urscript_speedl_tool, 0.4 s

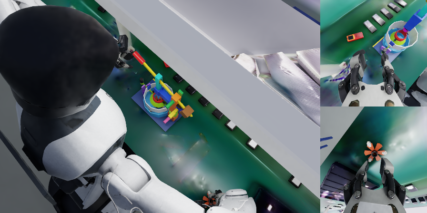R 247 1066 -65, -12 99 -1, -10 0 99, 34. L -145 926 580, 82 57 2, 2 0 -100, 43. Camera 1131, 0 94 35, 100 0 0

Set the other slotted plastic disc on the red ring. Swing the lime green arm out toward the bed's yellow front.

speedl(in_tool([0.000, 0.000, 0.000, 0.00, 0.00, 0.00]), a=5) # right
rq_move(181) # right
speedl(in_tool([-0.063, 0.067, 0.078, 0.52, -0.04, -0.37]), a=5) # left
rq_move(163) # left
